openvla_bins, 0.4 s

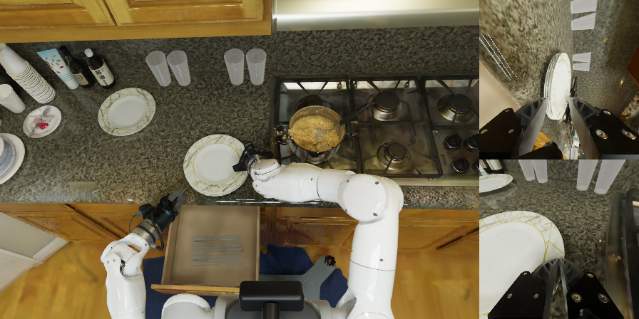R 28 -17 1239, -21 -25 94, 92 -37 11, 0. L -194 117 1168, 48 -59 65, 9 -70 -71, 35. Camera 1144, -8 -46 -88

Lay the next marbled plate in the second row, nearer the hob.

128 130 132 128 128 128 0 139 129 130 129 129 131 103
